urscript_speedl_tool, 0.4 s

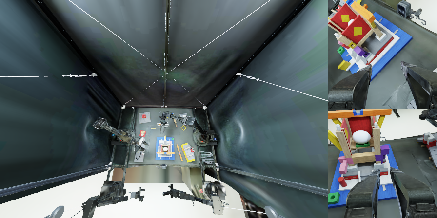R -6 1079 208, -13 23 -96, -99 -1 13, 14. L -162 1056 53, 75 57 -33, -60 36 -72, 44. Camera 1234, 1 90 43, 100 -1 0

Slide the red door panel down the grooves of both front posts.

speedl(in_tool([0.000, 0.000, 0.000, 0.00, 0.00, 0.00]), a=5) # right
rq_move(197) # right
speedl(in_tool([-0.229, -0.054, -0.008, 0.03, -0.97, -0.49]), a=5) # left
rq_move(76) # left
